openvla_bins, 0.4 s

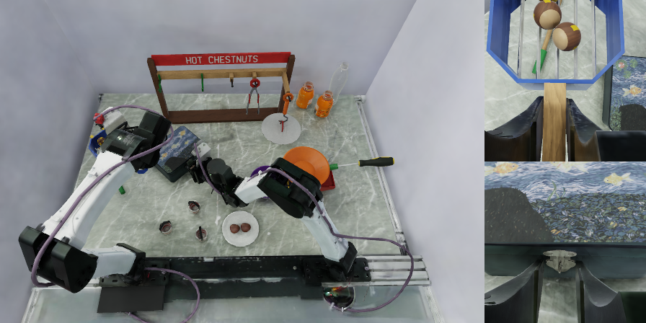R -182 11 1044, -72 -47 51, 69 -61 40, 23. L -327 -16 824, -67 -16 72, 62 -65 43, 16. Camera 953, 3 -52 -85

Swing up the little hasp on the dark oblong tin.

129 127 128 114 141 120 0 128 128 128 128 128 128 2
